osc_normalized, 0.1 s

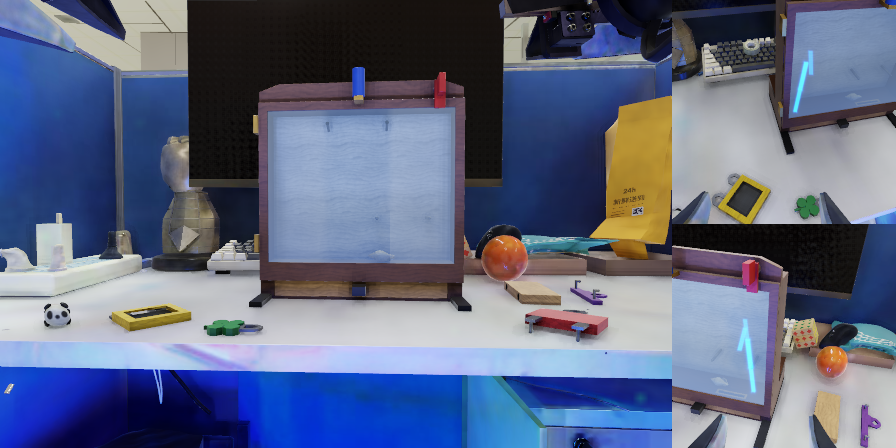R 330 -205 259, 99 10 -7, 11 -99 10, 38. L 315 184 268, 88 -32 -34, -32 -95 6, 51. Camera -39 -17 124, 100 0 -3, 0 -100 0

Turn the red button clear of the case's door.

[0.117, 0.068, 0.021, 0.023, -0.006, -0.041, 0.32, 0.094, -0.113, 0.038, 0.020, 0.028, -0.052, 0.13]
